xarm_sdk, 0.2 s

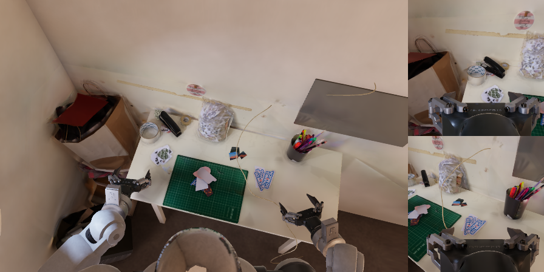R 301 -335 166, 79 23 -56, 26 -96 -2, 102. L 430 214 179, 82 -14 -55, -16 -99 2, 102. Camera -31 -2 1362, 44 -3 -90, -4 -100 1
right.set_servo_cartesian([301.5, -335.2, 166.2, -177.8, -55.6, 13.5])
right.set_gripper_position(850)
left.set_servo_cartesian([429.8, 214.0, 179.4, 177.7, -56.4, -7.0])
left.set_gripper_position(850)

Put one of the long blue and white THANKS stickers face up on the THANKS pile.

left.set_servo_cartesian([429.6, 206.5, 175.9, 179.9, -55.4, -12.1])
left.set_gripper_position(520)
